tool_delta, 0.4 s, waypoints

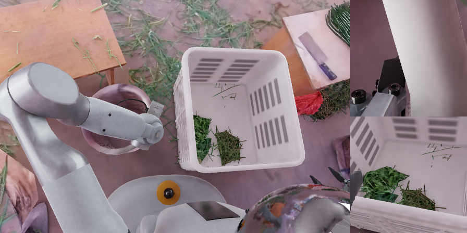R 689 784 45, -34 50 79, 94 13 32, 92. L 120 1043 233, 13 96 23, 93 -3 -38, 23. Camera 1307, 21 94 26, 98 -22 0

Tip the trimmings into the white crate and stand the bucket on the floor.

R500500500 L472480549516498508477
